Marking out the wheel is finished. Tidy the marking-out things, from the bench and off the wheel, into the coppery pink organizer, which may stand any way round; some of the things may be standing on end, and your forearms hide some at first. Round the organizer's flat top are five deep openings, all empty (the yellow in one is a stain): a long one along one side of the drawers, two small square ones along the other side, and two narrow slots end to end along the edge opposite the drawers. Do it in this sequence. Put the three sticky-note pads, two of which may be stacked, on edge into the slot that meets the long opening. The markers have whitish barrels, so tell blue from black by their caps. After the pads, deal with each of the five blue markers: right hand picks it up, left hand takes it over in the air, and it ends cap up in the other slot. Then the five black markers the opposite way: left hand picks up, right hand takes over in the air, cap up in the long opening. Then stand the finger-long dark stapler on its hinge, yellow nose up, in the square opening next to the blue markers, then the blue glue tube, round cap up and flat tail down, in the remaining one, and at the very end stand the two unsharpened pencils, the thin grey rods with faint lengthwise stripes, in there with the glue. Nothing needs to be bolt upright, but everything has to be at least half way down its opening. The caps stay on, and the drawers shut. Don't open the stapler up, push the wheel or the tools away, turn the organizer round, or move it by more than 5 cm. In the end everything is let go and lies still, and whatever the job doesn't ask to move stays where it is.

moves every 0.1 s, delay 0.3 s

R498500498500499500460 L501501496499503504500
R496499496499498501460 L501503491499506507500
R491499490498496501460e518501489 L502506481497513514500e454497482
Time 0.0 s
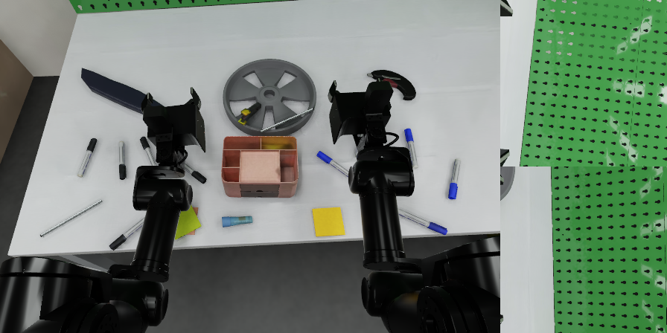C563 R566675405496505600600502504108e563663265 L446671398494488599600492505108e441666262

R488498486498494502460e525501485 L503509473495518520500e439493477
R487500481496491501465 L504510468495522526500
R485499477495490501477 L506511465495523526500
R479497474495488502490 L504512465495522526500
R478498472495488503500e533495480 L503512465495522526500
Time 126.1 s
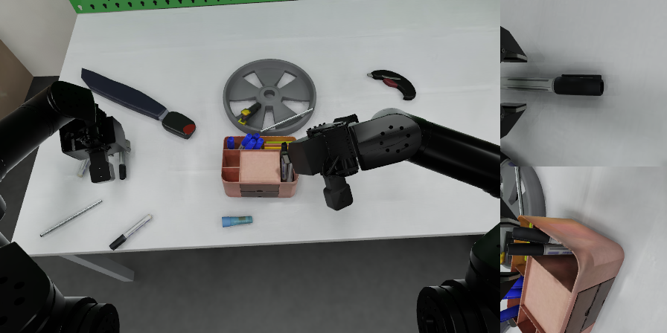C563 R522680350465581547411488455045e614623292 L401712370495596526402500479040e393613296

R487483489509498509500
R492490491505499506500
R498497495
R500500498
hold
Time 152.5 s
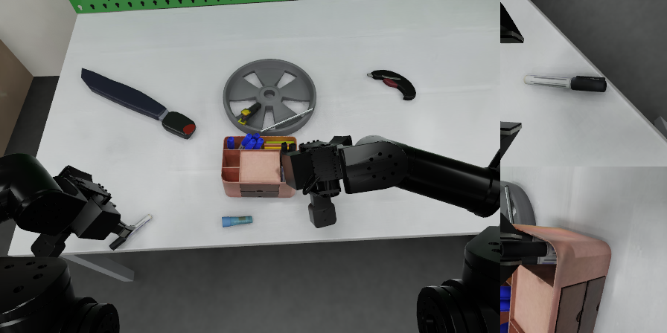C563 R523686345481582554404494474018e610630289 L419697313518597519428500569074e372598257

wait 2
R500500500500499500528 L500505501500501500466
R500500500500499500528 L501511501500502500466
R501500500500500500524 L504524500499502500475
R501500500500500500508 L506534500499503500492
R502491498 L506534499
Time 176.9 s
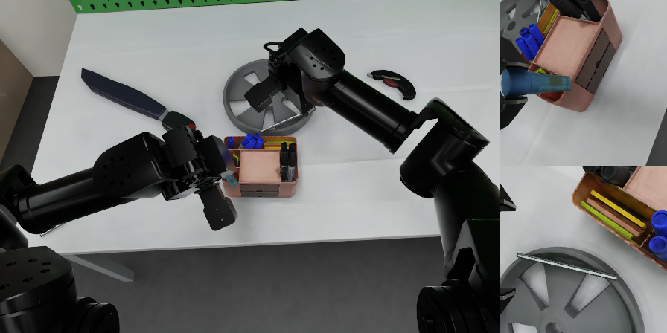C563 R528682387518597514445498584074e575627314 L482670335513589543407527474026e393630285

R499510505 L502507507509511509490
R498511500 L501514503503504503490
R498507499 L499512500
R499505498e499496502 L499506498
R498502499e500495502
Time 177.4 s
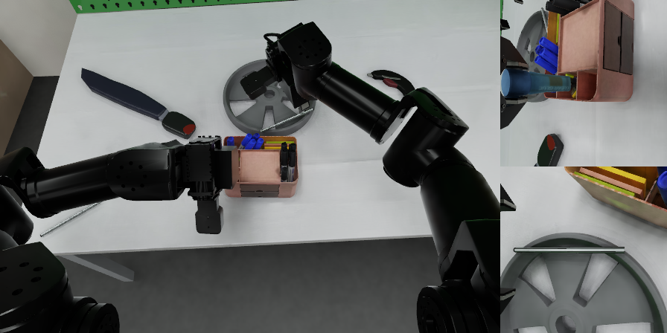C563 R528686392518598510457499590074e567624317 L483669341509578562400506507026e396627291

hold
R501498502
hold
hold
hold
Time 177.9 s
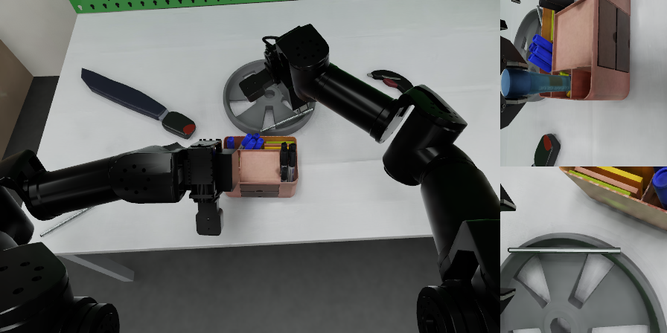C563 R527687392518598509457499590074e567623318 L483671341509578562400505508026e396628291

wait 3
L502506499
L503513498
L503529498
L501540498
L499537497
L500529496
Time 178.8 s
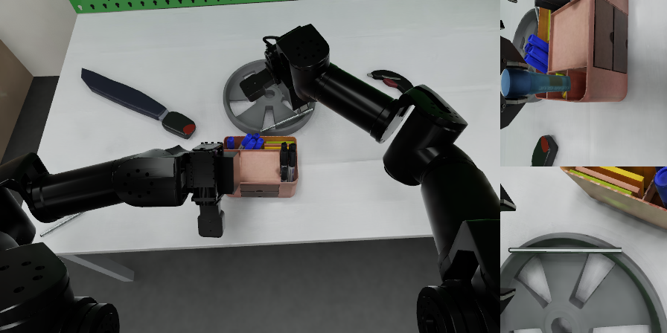C563 R527687392518598509457499590074e567623318 L483674341509577563400505508026e397629290

L501519499
L500515499
L500508500
L500504499
hold
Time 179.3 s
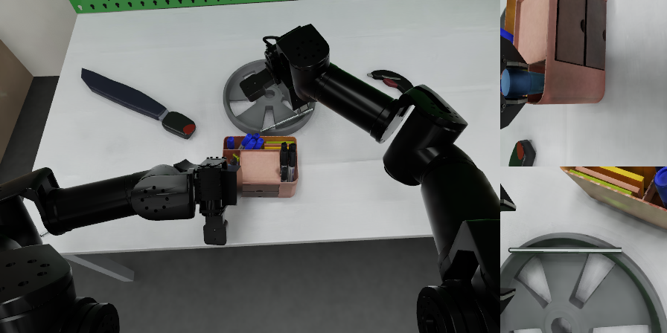C563 R527687392518598509457499590074e567623318 L484688340509578562400505508026e398634288

hold
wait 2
R498508499500500499460 L500500500500500500514
R496515499499500499460 L500500501500500500512
R493529497499500500460 L500500501500500500510
R491538497499500500475
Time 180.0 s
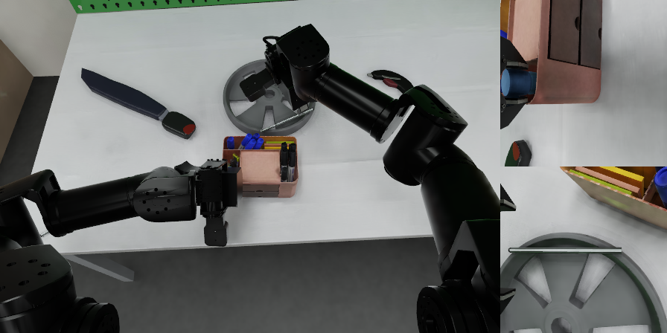C563 R527688392518598510457499590064e566624317 L484690340509578562400505508027e398634287

R494536496498500499486 L500490498
R496527497499500500494 L499480496
R497516499 L502462501505501494500
R499513498 L505450507509502488500
R498507498 L506450512510502485500
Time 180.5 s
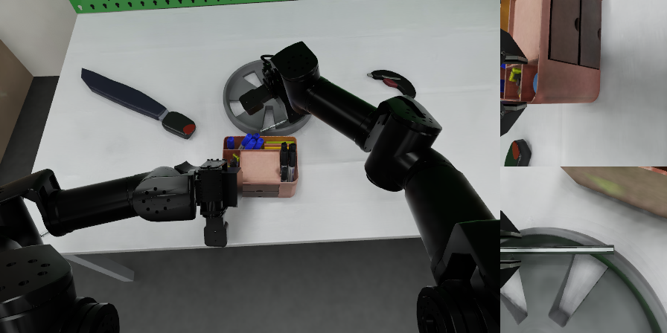C563 R526702392519598509458500591021e559626316 L484688339509578561400505507037e397634287

R497503498 L505456514511502485500
R498501498e499495503 L502469511508502489500
R498501499e500495503 L501481506505501493500
R501498501 L500491503502500497500
R501497502 L499497500
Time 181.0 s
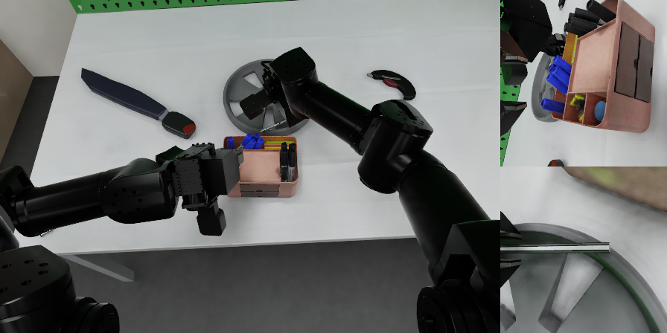C563 R526706392519598509458500591020e557627316 L487667343527565571404524513037e391628284

R499500499
hold
hold
hold
hold
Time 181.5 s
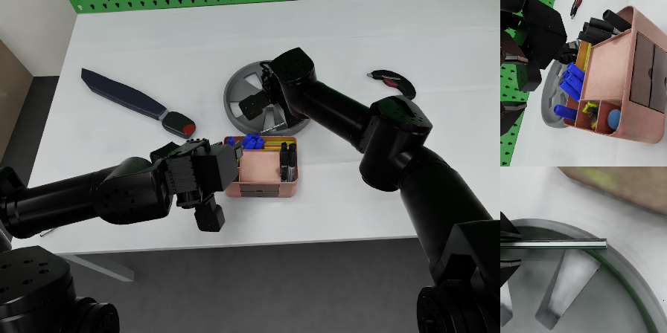C563 R526706391519598509458500591020e557626317 L487664344530562573405528514037e390626283

hold
hold
R500500500500500500480
R500500500500500500480
R500500500500500500489
R500500500500500500493
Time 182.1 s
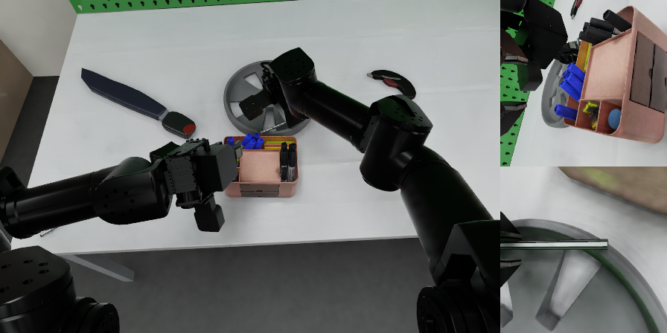C563 R526706392519598509458500591016e557626317 L487664344530562573405528515037e389626283

R500500500500500500493
R500499500500500500493
R500491500
R500484500
R498471499499499503493
R496461497498499507493
R491463491497499517493
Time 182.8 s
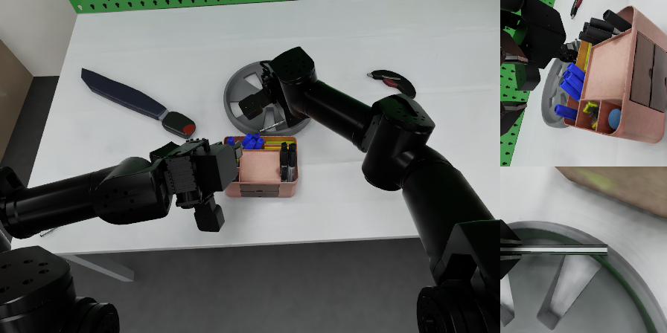C563 R526704391519598508458500591007e559625317 L487664344530562573405528515037e389626283

R488470484495498525493
R488478478492497528493e542504489
R488480477492498528493e535506487
R487478478492498527493 L503497504502500498500
R486479477492497527493 L506493509503501495500
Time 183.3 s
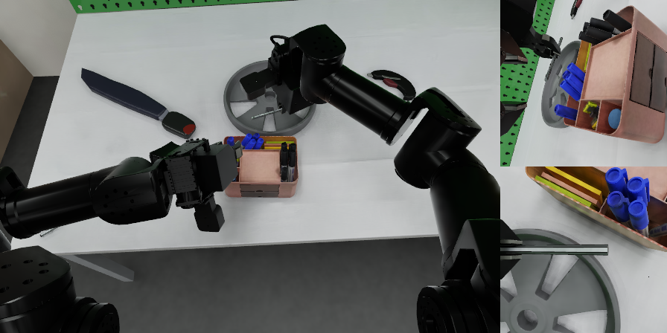C563 R518687386491600502455494589007e573624316 L487664344530562573405528515037e389626283

R488484479493498524493 L512484518506502490500
R490488482494498520493 L516477527508502487500
R493493487496499514493 L519481533508501488500
R495496491497499509493 L521488537507500489500
R497499494498499504493 L518500533504500494500
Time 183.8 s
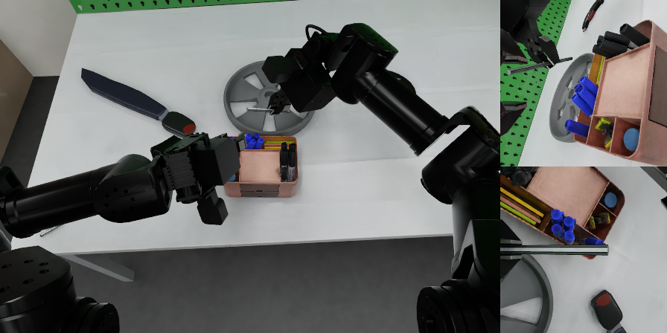C563 R510675376447584488456484588007e585628310 L491659349538553576409537520037e390627283

R499501498 L514509528
L510509519
L507507512
L504503506
L502502502
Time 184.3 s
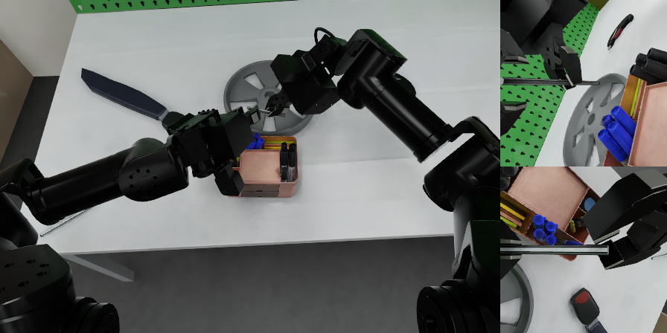C563 R509673373438577485457483588007e586630308 L499657364544542579414545524037e396631288

hold
hold
hold
L500501501500500500463
L500500501500500500463
L500500501500500500475
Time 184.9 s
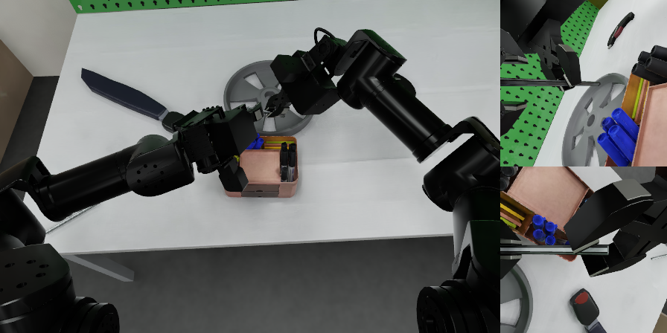C563 R509673373438577484456483588007e586631308 L500658366544542579414545524037e399632290

L500500500500500500494
L500500500500500500494
L500500500500500500494
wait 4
R500500500500500500540
R500500500500500500540
R500500500500500500540
R500500500500500500526
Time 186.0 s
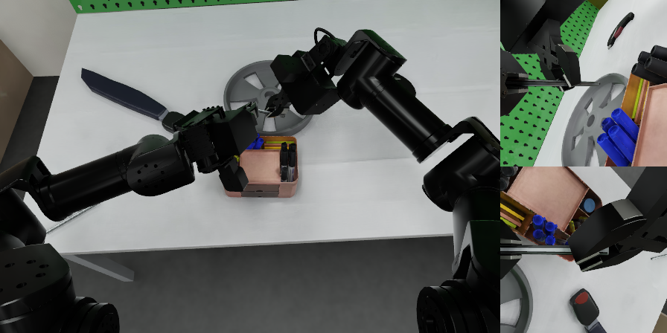C563 R509673373438577484456483588010e586631308 L500658366544542579414545524007e399632290

R505494501500500500514
R510488502500500500507
R519478504 L499492498499500502494
R526472505 L497485496498501503494
R524478503 L494468489495504508494
